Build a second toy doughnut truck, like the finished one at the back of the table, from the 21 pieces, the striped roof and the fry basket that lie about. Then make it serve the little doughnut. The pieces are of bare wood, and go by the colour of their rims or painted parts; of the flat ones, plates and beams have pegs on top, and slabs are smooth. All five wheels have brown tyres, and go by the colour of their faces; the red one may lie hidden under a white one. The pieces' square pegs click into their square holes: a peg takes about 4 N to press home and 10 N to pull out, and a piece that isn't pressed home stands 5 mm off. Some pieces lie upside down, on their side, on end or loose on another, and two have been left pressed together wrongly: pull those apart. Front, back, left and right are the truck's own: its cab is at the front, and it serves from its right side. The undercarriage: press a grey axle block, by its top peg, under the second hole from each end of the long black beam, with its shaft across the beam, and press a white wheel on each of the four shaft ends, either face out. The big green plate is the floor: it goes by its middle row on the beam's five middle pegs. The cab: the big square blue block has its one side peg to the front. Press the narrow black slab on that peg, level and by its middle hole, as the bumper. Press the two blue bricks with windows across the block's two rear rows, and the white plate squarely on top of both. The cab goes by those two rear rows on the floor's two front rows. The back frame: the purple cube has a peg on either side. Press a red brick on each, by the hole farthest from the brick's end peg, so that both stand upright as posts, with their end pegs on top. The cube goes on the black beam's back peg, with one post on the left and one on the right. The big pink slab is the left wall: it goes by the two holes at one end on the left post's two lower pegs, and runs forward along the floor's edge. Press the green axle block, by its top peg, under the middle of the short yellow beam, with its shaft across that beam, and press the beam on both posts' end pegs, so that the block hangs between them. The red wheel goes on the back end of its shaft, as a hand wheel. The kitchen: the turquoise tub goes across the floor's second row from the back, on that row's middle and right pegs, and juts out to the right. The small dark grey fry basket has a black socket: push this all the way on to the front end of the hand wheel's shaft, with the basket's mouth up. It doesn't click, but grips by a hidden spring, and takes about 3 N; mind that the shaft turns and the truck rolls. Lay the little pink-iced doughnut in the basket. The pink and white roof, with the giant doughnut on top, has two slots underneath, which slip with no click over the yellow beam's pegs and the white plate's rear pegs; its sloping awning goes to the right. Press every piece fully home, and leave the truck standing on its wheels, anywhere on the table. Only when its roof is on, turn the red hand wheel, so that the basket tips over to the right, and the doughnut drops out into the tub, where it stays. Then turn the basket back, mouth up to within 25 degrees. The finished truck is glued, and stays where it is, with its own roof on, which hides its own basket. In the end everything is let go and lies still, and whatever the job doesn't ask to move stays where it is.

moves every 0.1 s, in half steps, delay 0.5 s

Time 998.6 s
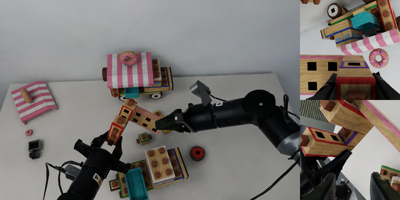C558 R504629312414551509549576543033 L477648311525546585412475540031

R504518540543478484500 L493486512508498504490
R504518540543478482500 L491486512510498505490
R506518542543478482500 L491486512510496505490
R506516544543480484500 L489486511510496505490
